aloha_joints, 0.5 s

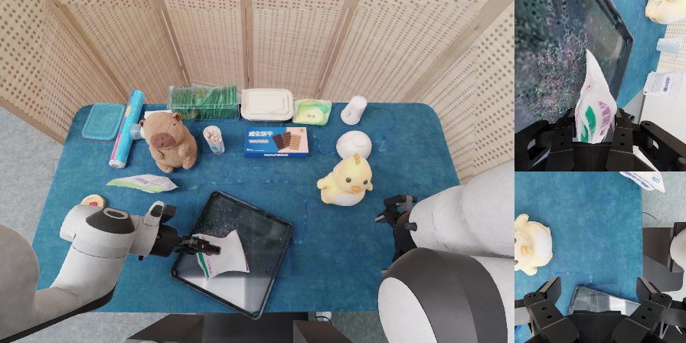R joints -1 -41 -1 -154 -1 111 46, 319 -261 299, -4 -1 -100, -100 4 4, 85. L joints 3 10 1 -157 -70 119 21, 303 104 75, -12 -83 -55, 8 -56 83, 35. Camera 276 -25 765, 36 2 -93, 5 -100 0
[0.045, 0.169, 0.025, -2.735, -1.219, 2.080, 0.359, 0.41, -0.016, -0.714, -0.013, -2.696, -0.016, 1.945, 0.800, 1.00]

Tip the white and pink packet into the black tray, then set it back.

[0.052, 0.173, 0.028, -2.734, -1.221, 2.098, 0.380, 0.00, -0.016, -0.714, -0.013, -2.696, -0.016, 1.945, 0.800, 1.00]
